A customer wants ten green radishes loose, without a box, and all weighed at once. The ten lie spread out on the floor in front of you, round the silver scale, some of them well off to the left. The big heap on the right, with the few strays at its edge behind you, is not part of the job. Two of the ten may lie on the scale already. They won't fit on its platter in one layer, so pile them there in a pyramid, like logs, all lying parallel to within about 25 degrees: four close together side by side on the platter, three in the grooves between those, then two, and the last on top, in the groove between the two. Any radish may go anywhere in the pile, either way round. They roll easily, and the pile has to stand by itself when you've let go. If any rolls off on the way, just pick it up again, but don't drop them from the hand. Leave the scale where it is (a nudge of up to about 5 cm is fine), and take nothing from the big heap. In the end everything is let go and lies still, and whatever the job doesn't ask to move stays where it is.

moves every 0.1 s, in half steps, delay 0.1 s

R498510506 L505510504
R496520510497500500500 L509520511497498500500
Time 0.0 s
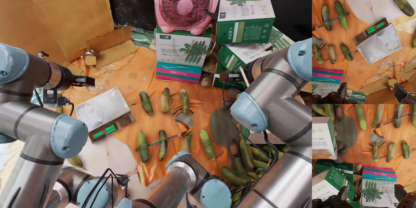C563 R568630335501587549400502499088 L426633333501589545400500504087

R488560532492498501500 L525560529493494499500
R481596550487498499500 L540596548489492501500
R475632568482496500500 L556632567484488500500
R469656582479496500500 L565656578482486500500
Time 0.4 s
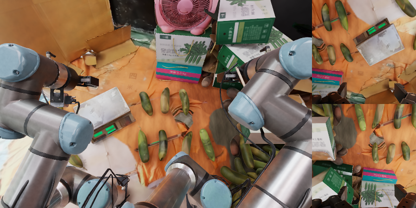C563 R567636338501589546400502499088 L428639336501590543400500502087

R465672589479496500500 L573672584479484500500
R463680592476496500500 L576680587479484500500
R461684593476496500500 L577684588477484499500
R458684594476494500500 L577684588477484499500
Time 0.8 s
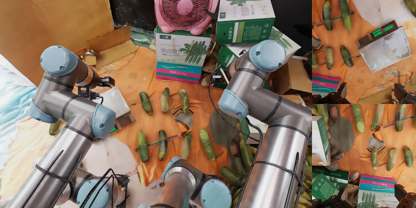C563 R563655348500592538400501497088 L436659346498594535400500496087

R458686594476494500500 L579686589479484497500
R460686595477494499500 L579686589479484497500
R460686595476494497500 L579686589479484497500
R461686593476496497500 L579686589479484497500
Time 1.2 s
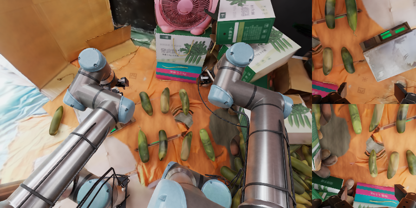C563 R558677360499596529400501495088 L446680357497596526401500489087

R461686593474496499500 L579686589479484497500
R461684596476496497500 L580684591480484496500
R461684596476496497500 L580684591480484496500
R461686596477494499500 L580686591478484494500
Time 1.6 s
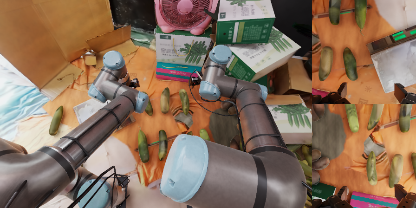C563 R554699371499598518400501493088 L455703368497598517402500483087

R461686596477494499500 L580686591478482494500
R461686596477494499500 L579686592478482494500
R464686590477496499500 L577686588478484494500
R466686585477496499500 L574686586481484494500
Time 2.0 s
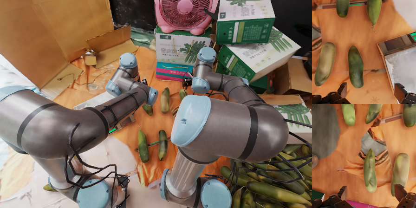C563 R550721383500600509400500490088 L464725378498600508403500476087

R473686564483498498500 L560686568485488495500
R482686545487498499500 L545686552490490496500
R489682528493498499500 L528678532494494498500
R493680515 L516670519
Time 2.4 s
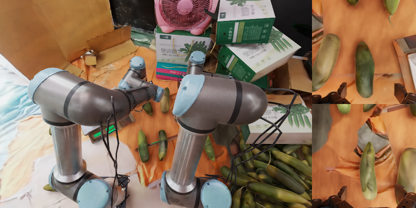C563 R546743391500600501401500489088 L472747387499600501404500471087

R496648507 L508632509
R497618503 L505596504
R499578502 L503560503
R500548500 L502532501
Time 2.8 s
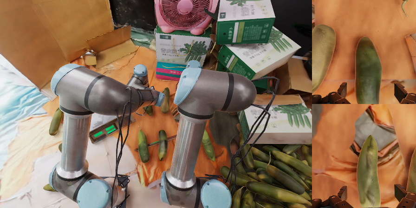C563 R546762392500600500401500488088 L473764389500600500405500470087

R500526500 L502516501
R500512500 L502508501
R499506502 L502504501
hold
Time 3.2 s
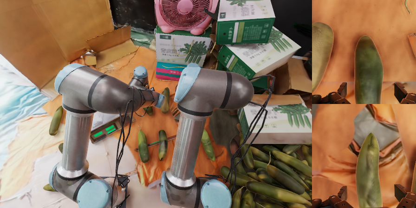C563 R546766392500600500401500488088 L473766389500600500405500470087

hold
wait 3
L500508500500498500500
L500518500497496500500
L502540501497492500500
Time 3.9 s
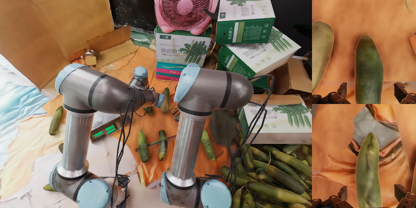C563 R545767392500600500401500488088 L473767389500600500405500469087

L500560503497492500500
L500568503500492500500
L499570502
L497564500
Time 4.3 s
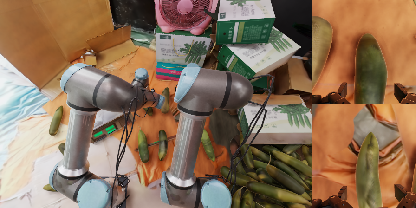C563 R545767392500600500401500488088 L474773389500600499406500466087

L497556500
L497540500
L497526500
L497508500500500500460
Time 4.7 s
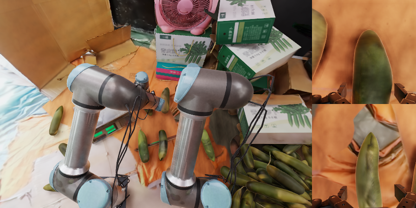C563 R545767392500600500401500488088 L474780389500600500406500465087

L497494500500500500460
L498482499500500500460
L498474499
L498460499500500500460
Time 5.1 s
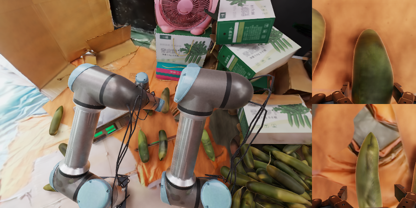C563 R545767392500600500401500488088 L474780389500600500406500465075

L498450499500500500460
L486414498500500500460
L473380495500498500460
L421346481500494500490
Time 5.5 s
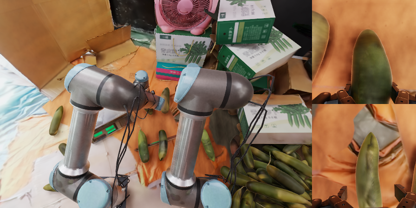C563 R545766392500600500401500488088 L473775389500600500406500465070

L373322469500490500490
L327312456500486500490
L292310447500484500490
L273344441500482500490
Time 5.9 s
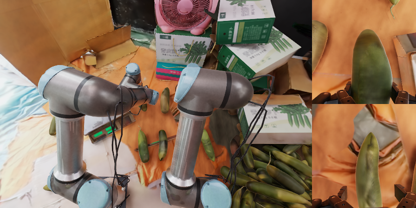C563 R545766392500600500401500488088 L461756386500600500408500462070

L264378436500480500490
L260420435500480500490
L260452435500480500490
L293474442500484500490
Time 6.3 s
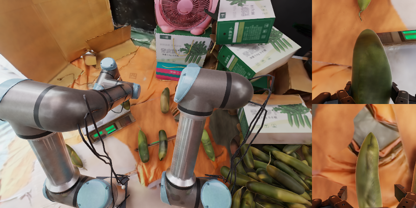C563 R545766392500600500401500488088 L433740380500600500411500455070

L325486451500486500490
L380490465500490500490
L423492476
L458494485
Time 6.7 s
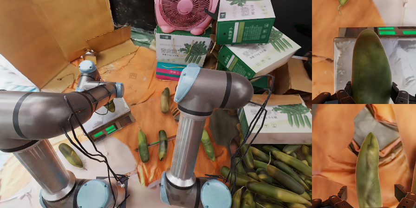C563 R545766392500600500401500488088 L411738374500600499414500449070

L478494492
L490496494
L495496496
L497496497
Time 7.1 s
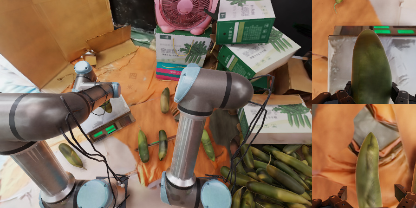C563 R545766392500600500401500488088 L408738373500600499415500448070

L500496497
hold
hold
hold
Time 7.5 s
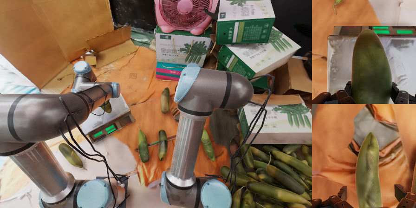C563 R545766392500600500401500488088 L407738373500600500415500448070

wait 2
R501510498
R503518497500502500500
R504542495 L502512501
R507564492 L500524500
R504572493 L499560502
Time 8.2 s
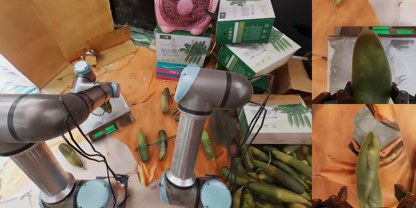C563 R546768392500600500401500489088 L407738373500600500414500448070

R502576494 L500592500
R501568496 L500600500
R500560497 L498598499
R500542500 L498580499
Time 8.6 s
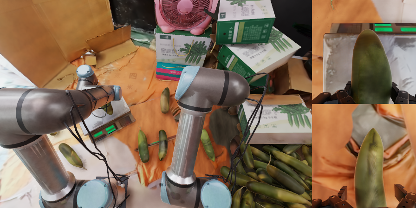C563 R546777391500600500401500489088 L408746373500600500414500448070

R500528500 L498562499
R500510500500502500460 L498544499
R500496500500502500460 L498532499
R500484500500502500460 L498522499500502500514
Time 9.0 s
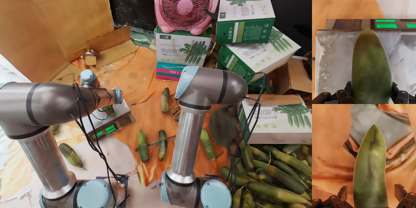C563 R546781391500600500401500489088 L408754373500600500414500448070

R500474500 L498514499500502500506
R500460500500500500460 L500508497500502500506
R500452500500500500460 L500506497500500500506
R487416499500500500460 L500492497500500500506
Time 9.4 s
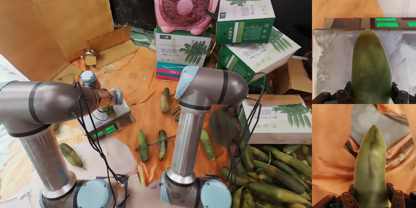C563 R546779391500600500401500490060 L408756373500600500414500449075

R474382496500498500460 L500480497
R420348486500494500460 L498440499
R371324475500490500490 L500402500
R323312466502486501490 L491396489
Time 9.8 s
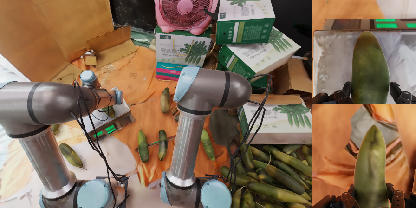C563 R543767391500600499401500489060 L408754372500600500414500449075

R290308458502484501490 L483400480500498500500
R271340452502482501490 L454428437500492500500
R261372452500480500490 L425454395500488500500
R257414451500480500490 L399476351500482500512
